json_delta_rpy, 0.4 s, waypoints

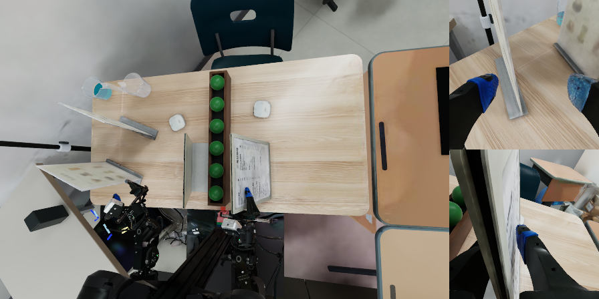R 211 -121 218, 100 0 -8, 3 -95 33, 6. L 197 332 190, 63 73 -26, 75 -66 -2, 66. Camera 298 -203 850, 5 22 -97, 0 -97 -22

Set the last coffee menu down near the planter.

{"right": {"position": {"x": -1.7, "y": 0.1, "z": -6.0}, "rotation": {"roll": 0.0, "pitch": 1.6, "yaw": 0.0}, "grip": 0.00}, "left": {"position": {"x": -3.1, "y": 15.5, "z": 9.3}, "rotation": {"roll": -1.5, "pitch": -1.8, "yaw": 6.3}, "grip": 0.73}}
